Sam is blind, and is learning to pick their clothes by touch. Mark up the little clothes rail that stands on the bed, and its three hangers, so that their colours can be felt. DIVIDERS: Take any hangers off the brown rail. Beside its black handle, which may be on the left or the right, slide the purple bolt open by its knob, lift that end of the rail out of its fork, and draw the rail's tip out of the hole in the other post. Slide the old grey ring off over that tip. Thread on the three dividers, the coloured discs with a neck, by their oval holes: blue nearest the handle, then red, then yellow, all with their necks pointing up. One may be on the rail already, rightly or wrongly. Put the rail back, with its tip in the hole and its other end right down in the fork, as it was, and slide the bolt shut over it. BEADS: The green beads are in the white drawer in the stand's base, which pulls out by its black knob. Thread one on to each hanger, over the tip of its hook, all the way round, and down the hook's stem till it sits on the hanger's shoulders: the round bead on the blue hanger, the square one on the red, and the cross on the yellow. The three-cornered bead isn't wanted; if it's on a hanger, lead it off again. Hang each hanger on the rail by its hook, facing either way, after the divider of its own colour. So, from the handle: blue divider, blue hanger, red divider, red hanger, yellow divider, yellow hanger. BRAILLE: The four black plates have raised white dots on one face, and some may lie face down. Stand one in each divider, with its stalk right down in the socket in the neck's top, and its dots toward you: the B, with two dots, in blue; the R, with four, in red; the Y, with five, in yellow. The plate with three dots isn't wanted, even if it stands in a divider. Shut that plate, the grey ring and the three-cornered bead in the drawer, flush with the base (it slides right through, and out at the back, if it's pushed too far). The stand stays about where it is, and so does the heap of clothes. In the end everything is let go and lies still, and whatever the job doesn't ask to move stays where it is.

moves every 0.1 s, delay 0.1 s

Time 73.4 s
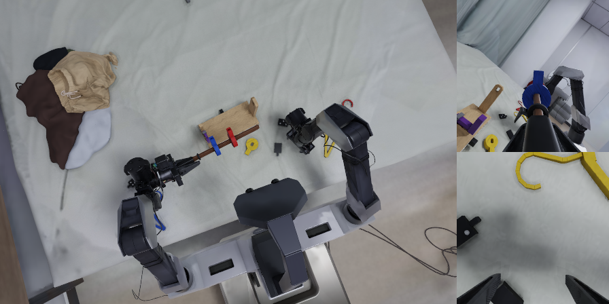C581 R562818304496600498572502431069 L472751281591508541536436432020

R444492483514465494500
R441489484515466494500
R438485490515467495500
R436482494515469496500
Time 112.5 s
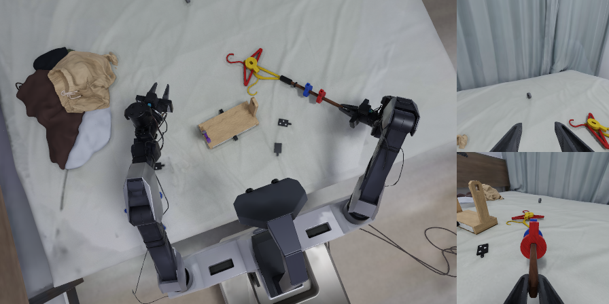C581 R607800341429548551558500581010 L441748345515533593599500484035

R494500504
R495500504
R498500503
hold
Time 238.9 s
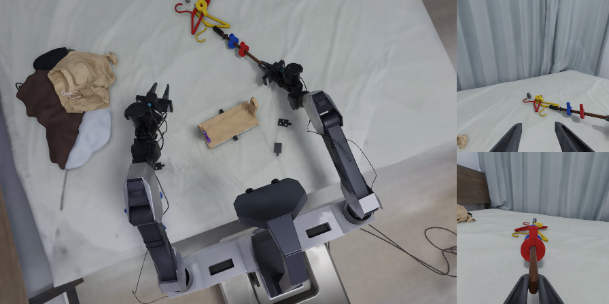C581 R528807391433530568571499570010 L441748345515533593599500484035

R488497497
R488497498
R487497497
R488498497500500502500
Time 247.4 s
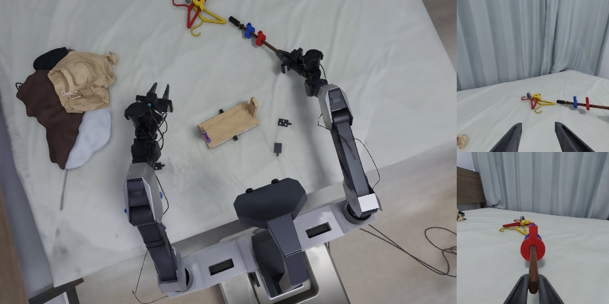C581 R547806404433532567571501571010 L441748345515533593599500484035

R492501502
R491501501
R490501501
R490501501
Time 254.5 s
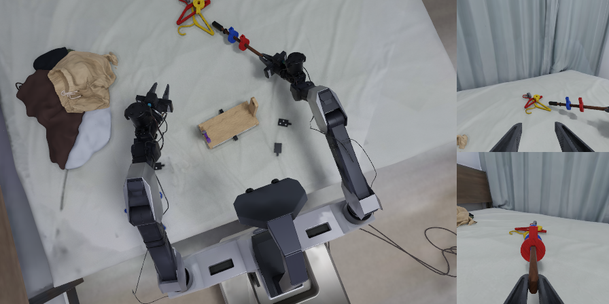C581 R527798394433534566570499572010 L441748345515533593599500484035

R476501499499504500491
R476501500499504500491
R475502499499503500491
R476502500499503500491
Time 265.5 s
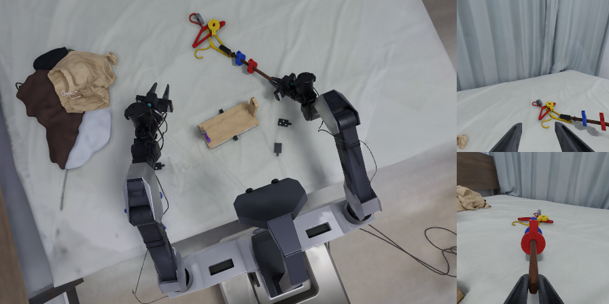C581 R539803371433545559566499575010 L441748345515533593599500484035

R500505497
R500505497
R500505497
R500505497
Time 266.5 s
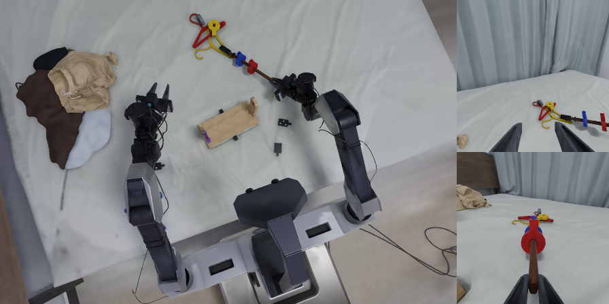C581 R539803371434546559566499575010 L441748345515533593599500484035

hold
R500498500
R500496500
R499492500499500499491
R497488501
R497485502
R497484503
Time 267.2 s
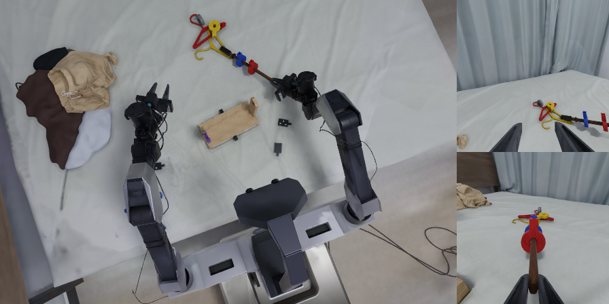C581 R539802370434549557566501575010 L441748345515533593599500484035

R494482505501500499491
R492480507500500498491
R489479509500501498491
R488480510500501498491
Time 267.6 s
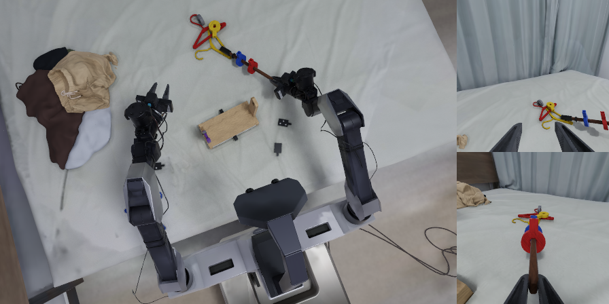C581 R538799371436553556566501575010 L441748345515533593599500484035

R488480510500501498491
R488479511499501498491
R488480510500501498491
R489482510501501498491
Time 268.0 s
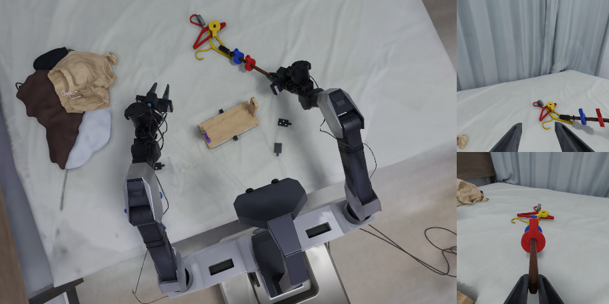C581 R535795373440559554567501574010 L441748345515533593599500484035

R493490507
R495496505
R497500504
R498501504
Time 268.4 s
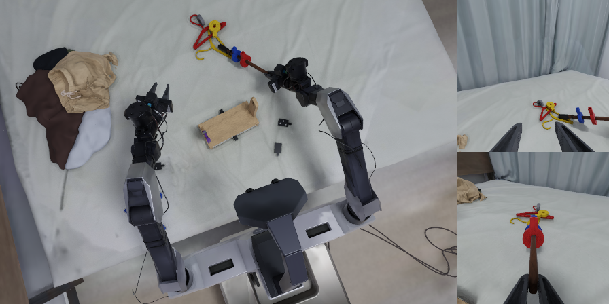C581 R534794374442561553568500574010 L441748345515533593599500484035

R499501504
R499500504
R499500504
R499500504
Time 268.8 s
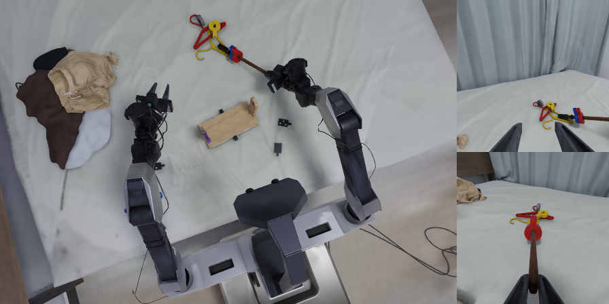C581 R533795375441560554568500574010 L441748345515533593599500484035

R499499503
R499498503
R499498502
R499498502
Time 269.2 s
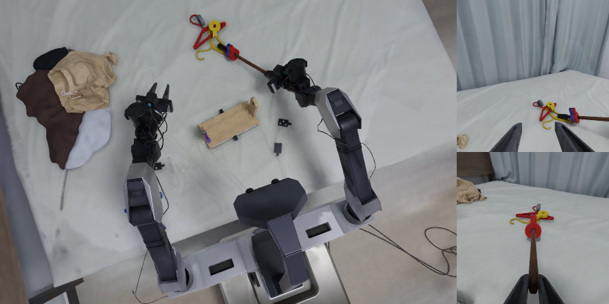C581 R533795375441560554568500574010 L441748345515533593599500484035

R499498502
R499497502
R500498502
R500498502
R500498501
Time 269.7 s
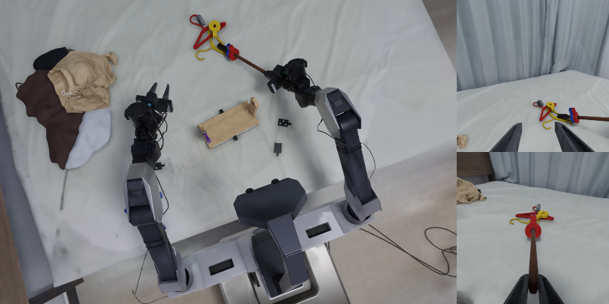C581 R533795375441559555568500574010 L441748345515533593599500484035

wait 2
R499496501499500499491
R498493500498500498491
R499491499496500497491
R500491499495500496491
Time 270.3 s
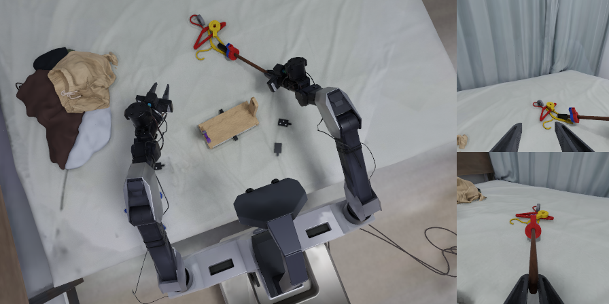C581 R533794375442561554568500574010 L441748345515533593599500484035

R500490499495499495491
R499490498495499494491
R499489497495500494491
R499489497494500495491
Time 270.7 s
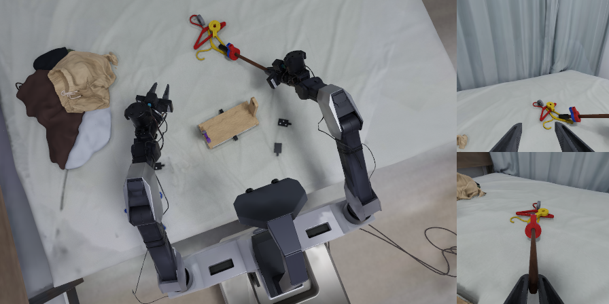C581 R533789376445567550567500574010 L441748345515533593599500484035

R499490498494499495491
R499492498494499494491
R501492497496499496491
R504494496497499497491
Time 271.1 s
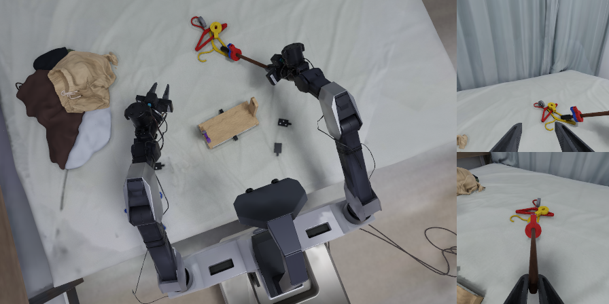C581 R533784376450574545567500574010 L441748345515533593599500484035

R508496492
R510501488
R512500488498499499491
R513500489
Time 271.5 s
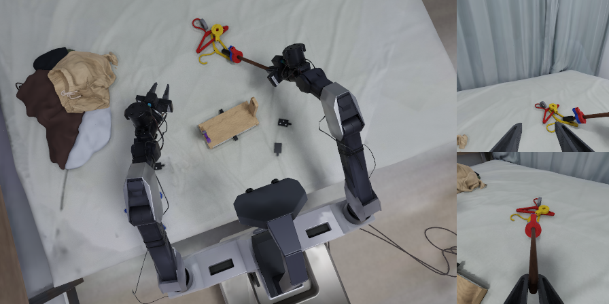C581 R534783373451575544566500575010 L441748345515533593599500484035

R514500489
R514500489499499499491
R514500489
R514500489
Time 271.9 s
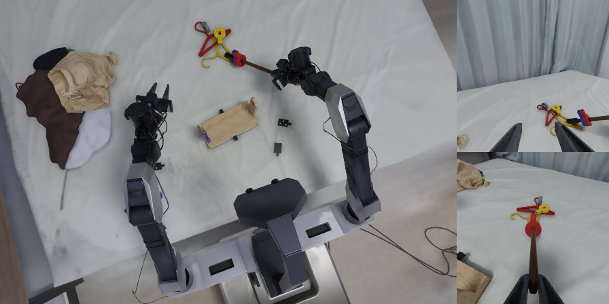C581 R539783369450576542564500576010 L441748345515533593599500484035

R514500489499499499491
R514500490
R510501493
R508501494
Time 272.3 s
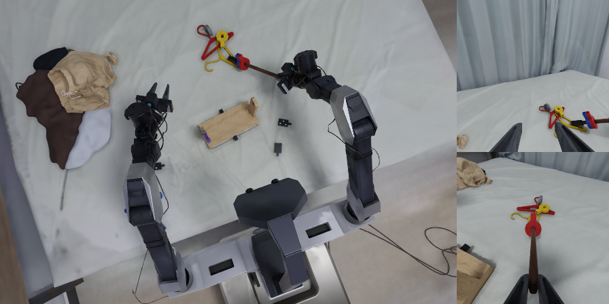C581 R543783366450576542563499577010 L441748345515533593599500484035

R508501494
R510501494
R508501495
R508501494498500499491
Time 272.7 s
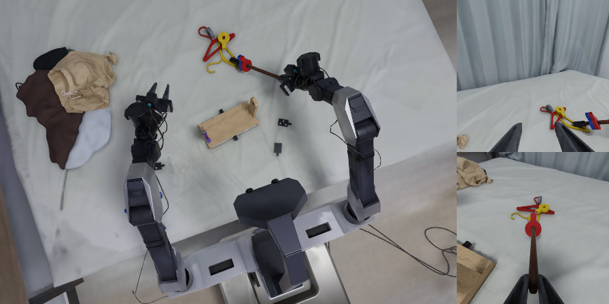C581 R545783364450576542563499577010 L441748345515533593599500484035

R509501494
R508501495
R505502496
R503502497
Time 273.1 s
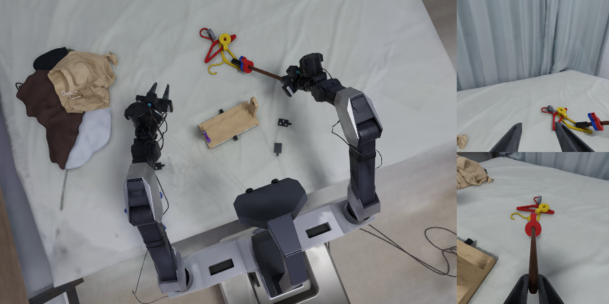C581 R546783363450576541563500578010 L441748345515533593599500484035

R503502498
R503502498
R503502498
R502502498
R502502498
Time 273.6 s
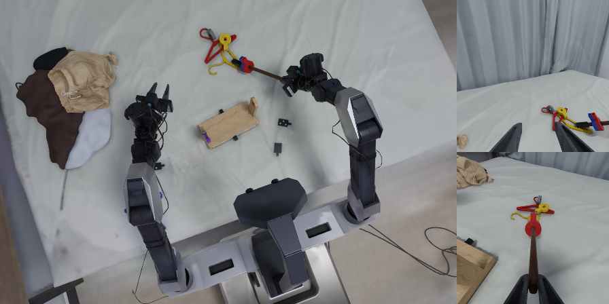C581 R547783363450576541563500578010 L441748345515533593599500484035

R501502498
R501502499
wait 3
R504501498500499500491
R508502497499498500491
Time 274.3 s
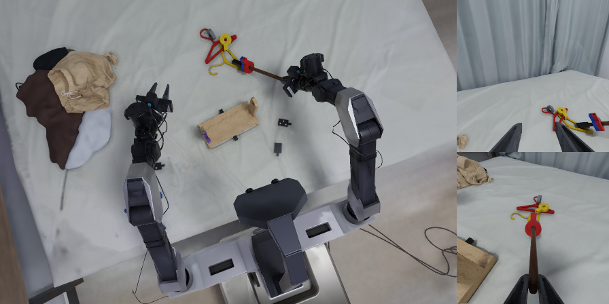C581 R547783363450576541563500578010 L441748345515533593599500484035

R512501496499497499491
R514499496499497499491
R515498496499497499491
R516497497
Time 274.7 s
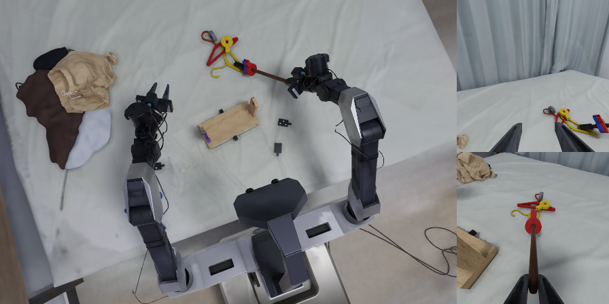C581 R552784361449578537559500581010 L441748345515533593599500484035

R515496497500498499491
R515495498500497499491
R515494499500497500491
R515494500500498500491
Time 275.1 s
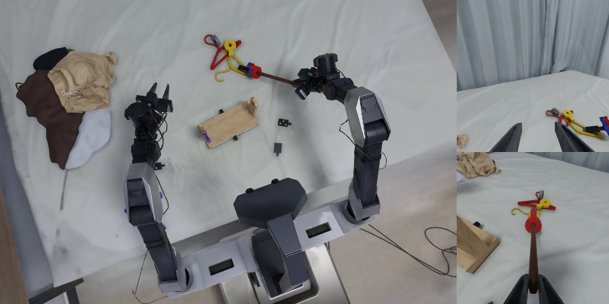C581 R558783359449579534556500583010 L441748345515533593599500484035

R509495502
R507495502501499500491
R507496501501498500491
R508496501
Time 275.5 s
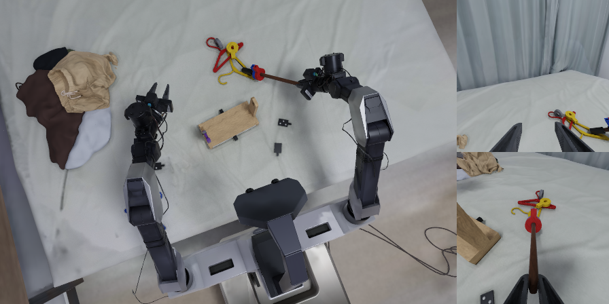C581 R562783358449580531554501584010 L441748345515533593599500484035

R506496502501499500491
R506495502501498499491
R506495501
R505496501
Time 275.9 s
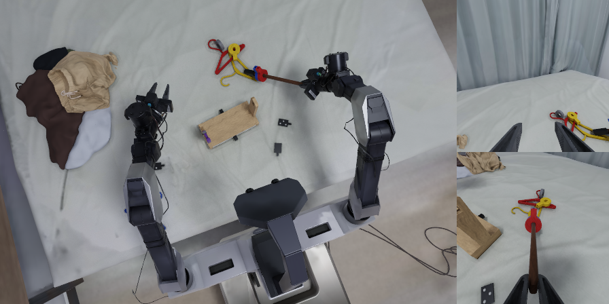C581 R565782358449581530552501586010 L441748345515533593599500484035

R502497502
R500496503
R500496503
R499496503
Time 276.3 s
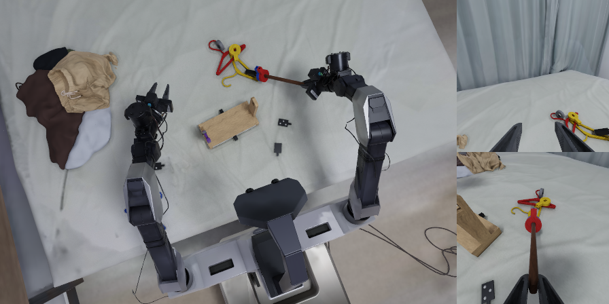C581 R566782358449581530552501586010 L441748345515533593599500484035

R499497503
R499497503
R499497502
R499498502
R499498501
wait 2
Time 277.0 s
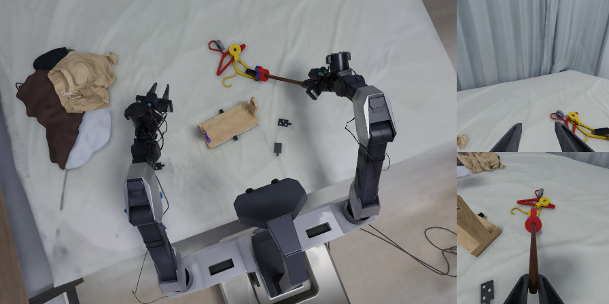C581 R566782358449581530552501586010 L441748345515533593599500484035

hold
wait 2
R501503499
R503506499
R505508498499499500491
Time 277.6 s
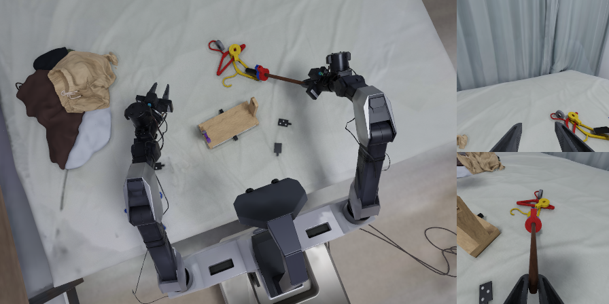C581 R566782358449580531552500586010 L441748345515533593599500484035

R507509497
R508509497
R509509496
R511507495498499499491
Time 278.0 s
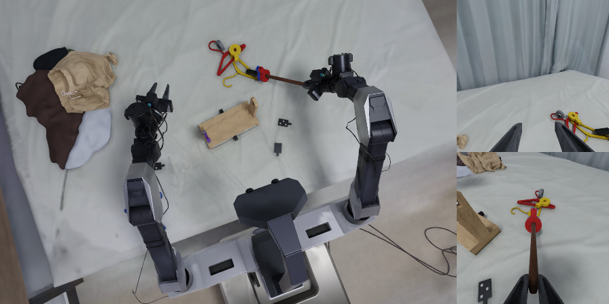C581 R568783358448580531551500586010 L441748345515533593599500484035

R512505494
R512505494
R512505494
R513505494498500499491
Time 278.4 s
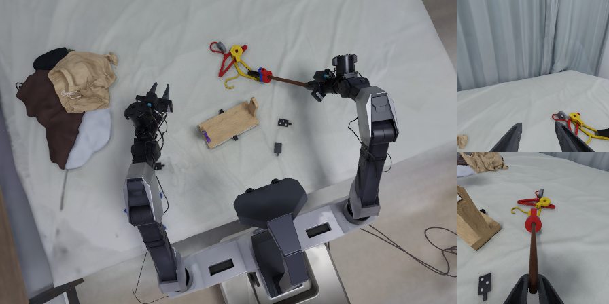C581 R571784357447579530549500587010 L441748345515533593599500484035

R513505494
R513505495498500499491
R513504495
R513504494498500499491
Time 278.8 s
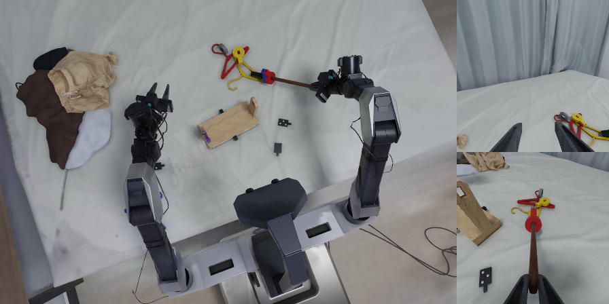C581 R575784356447579530548499588010 L441748345515533593599500484035

R513504494
R513505494498500499491
R512505494
R512505495497500498491
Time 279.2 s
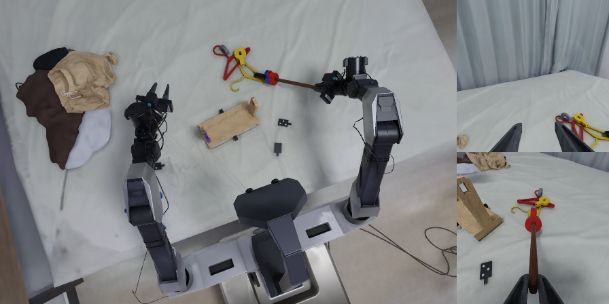C581 R578784355446579529547499588010 L441748345515533593599500484035

R513504495497499498491
R513505494
R512505495
R512504496
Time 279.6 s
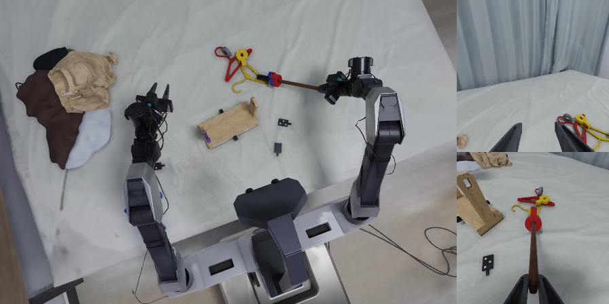C581 R582784354447580528545499589010 L441748345515533593599500484035

R512505496498500500491
R513505496
R513505496498500499491
R512505496
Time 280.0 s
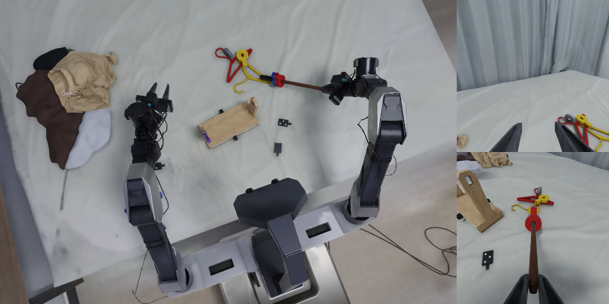C581 R586784353446580528544499590010 L441748345515533593599500484035

R512505496
R512506496498499499491
R512506496
R512505496497500500491
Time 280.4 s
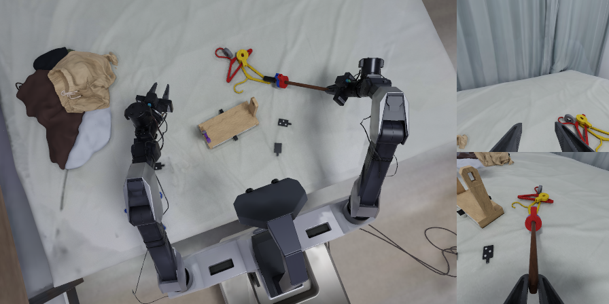C581 R590784353446580527543498590010 L441748345515533593599500484035

R511505496497500500491
R509505496
R508505496
R508505497
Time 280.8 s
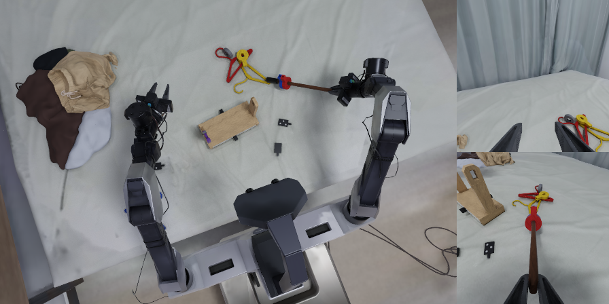C581 R593784352446580526542499591010 L441748345515533593599500484035

R508505497
R508505497
R508504497498500499491
R506504498
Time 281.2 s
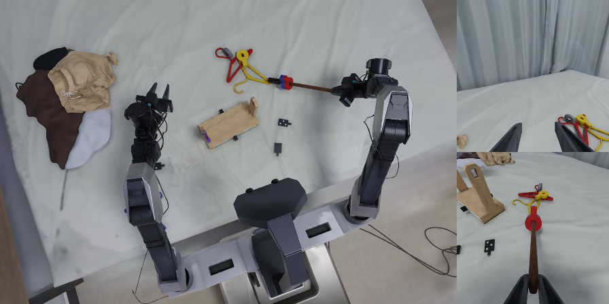C581 R595784352446580526542499591010 L441748345515533593599500484035

R504505498
R503505498
R503505498
R502505498
R503505498
R502504498
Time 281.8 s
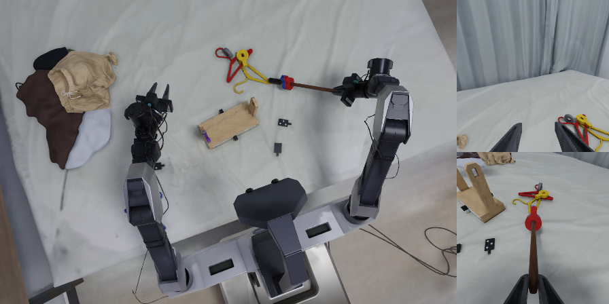C581 R596784352446580526542499591010 L441748345515533593599500484035

R502504498
R501502498
hold
hold
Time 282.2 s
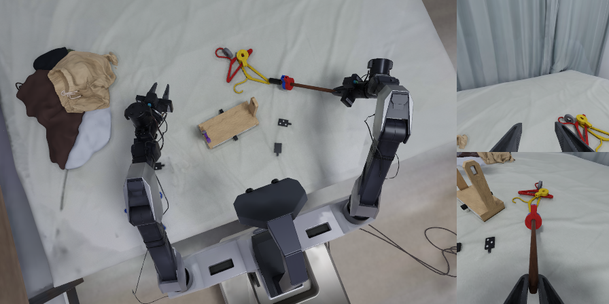C581 R596785351446580525542500591010 L441748345515533593599500484035

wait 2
R500495500
R499490500
R499484501
R498479502
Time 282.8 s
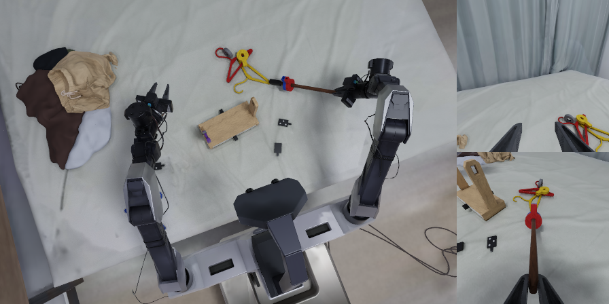C581 R597784350447582523543502590010 L441748345515533593599500484035

R498475504503499501491
R498474505504499501491
R497478504503499502491
R497481503503499502491
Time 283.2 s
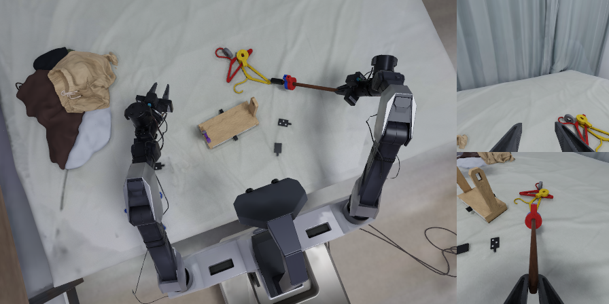C581 R597778350448582523543502590010 L441748345515533593599500484035

R497486503503500501491
R497490503
R497493503
R497494503
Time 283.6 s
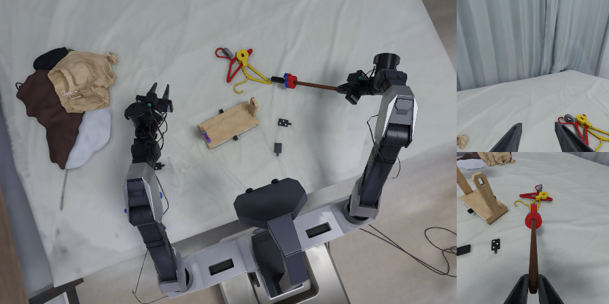C581 R597775350448582523542501591010 L441748345515533593599500484035

R497495503
R497495503
R497495502
R498497501
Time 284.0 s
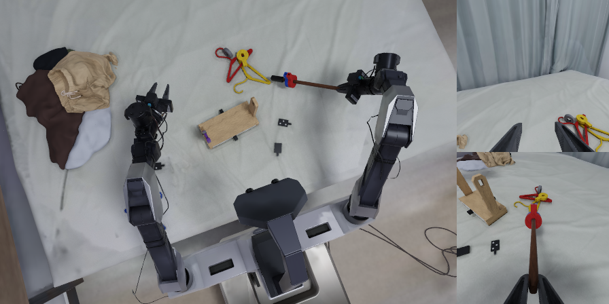C581 R597775351447582524542500591010 L441748345515533593599500484035

R499498501
hold
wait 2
R504494506500498502491 L499503493495505505508
R508489511501497504491 L499507485490511510508
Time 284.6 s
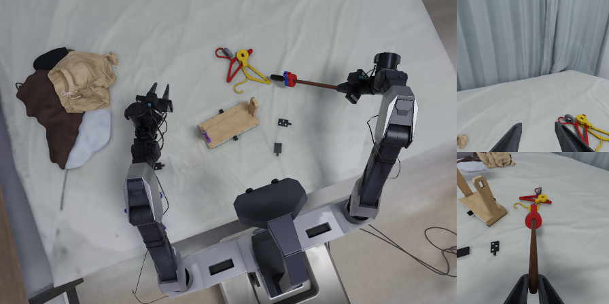C581 R596773351446581524542500591010 L442749344517535592598501482037

R510479511502496508491 L498509471486518512500
R508472506502493512491 L497510461484522514500
R497473493502492513491 L499511452485525512500
R488477483502493513491 L502510447486527508500
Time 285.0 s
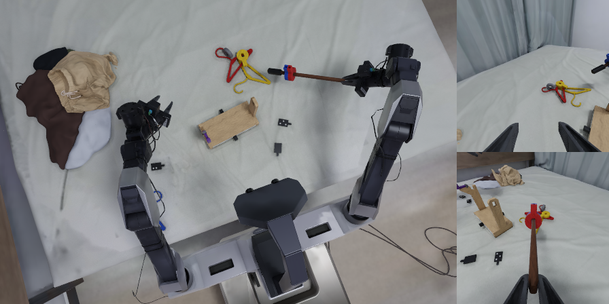C581 R597763354433571522532501595010 L443755331533557575587512452043

R479482474501492512491 L503506443488526504500
R475483472502492511491 L505502442491525500500
R472486471501492509491 L508496441494523495500
R470488471501492509491 L510493442495521492500
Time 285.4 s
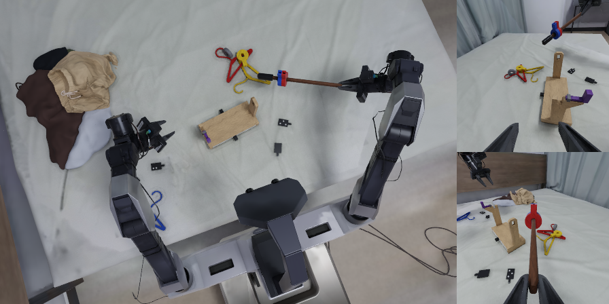C581 R590756345421559517522502598010 L447758308556568547559507420043

R469490471501492508491 L511486443499519489500
R469493471501492507491 L513483444501517485500
R468493471501492507491 L510485454503511485500
R467494471501492507491 L508489464504506485500
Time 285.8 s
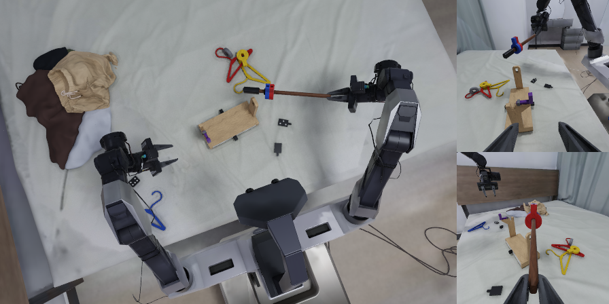C581 R578752334414549509512502599010 L453752285578556529534501406043

R467496472501492506491 L503495480502503492500
R467497472501491505491 L499499493
R466499472501491504491
R465500472501491504491
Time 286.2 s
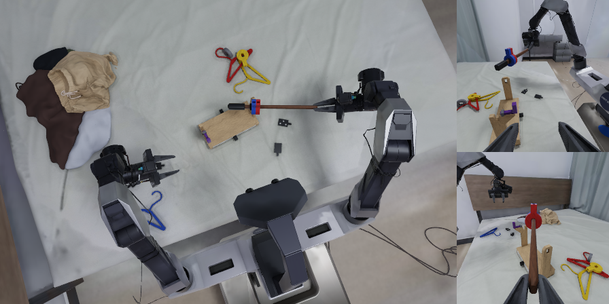C581 R566752324410543501501502600010 L454750278585547526530499405043

R465501473501491504491
R465502474501491503491
R465505475501490502491
R464506475501490502491
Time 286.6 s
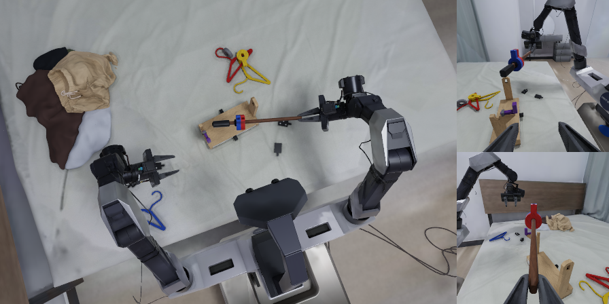C581 R553753315408539491491501600010 L454750278585547526530500405043

R464508477501490502491
R464510477500490501491
R463512480500490500491
R462514481500490500491
